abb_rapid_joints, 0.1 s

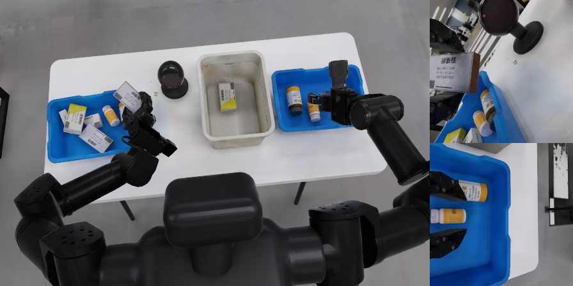R joints -26 -60 33 -91 -81 45 -22, 532 -407 124, 58 0 -82, 0 -100 0, 47. L joints -40 42 -79 -98 -88 34 -61, 564 215 143, 81 22 -54, -48 78 -41, 61. Camera -43 -14 1296, 35 -2 -94, -10 -100 -2
T_ROB_R: MoveAbsJ [-26.3,-60.0,32.7,-90.6,-80.7,45.2,-22.3], vmax, fine, tool0;
T_ROB_R: g_MoveTo 46.9;
T_ROB_L: MoveAbsJ [-40.2,42.2,-78.6,-97.5,-88.1,34.3,-61.1], vmax, fine, tool0;
T_ROB_L: g_MoveTo 61.3;

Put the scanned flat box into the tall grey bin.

T_ROB_R: g_MoveTo 47.3;
T_ROB_L: MoveAbsJ [-33.8,35.6,-80.5,-88.7,-95.7,45.4,-46.3], vmax, fine, tool0;
T_ROB_L: g_MoveTo 20.0;
